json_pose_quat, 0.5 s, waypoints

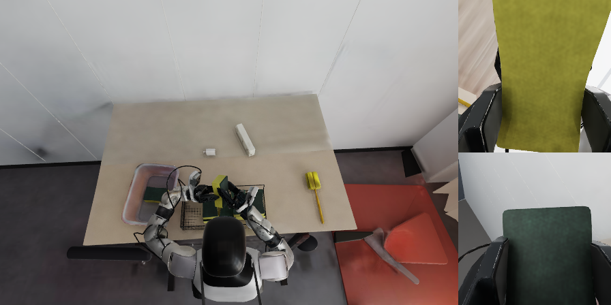R 264 30 277, 56 72 41, 79 -31 -53, 51. L 247 41 243, -9 -92 38, -77 30 56, 51. Camera -82 -21 1110, 50 3 -86, 3 -100 -2
{"right": {"position": [0.264, 0.030, 0.277], "rotation": [0.583, -0.535, -0.079, -0.606], "gripper": 0.051}, "left": {"position": [0.247, 0.041, 0.243], "rotation": [0.761, 0.486, -0.270, 0.334], "gripper": 0.051}}

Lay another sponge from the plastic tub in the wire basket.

{"right": {"position": [0.264, 0.031, 0.278], "rotation": [0.585, -0.530, -0.076, -0.609], "gripper": 0.034}, "left": {"rotation": [0.761, 0.486, -0.271, 0.334], "gripper": 0.072}}
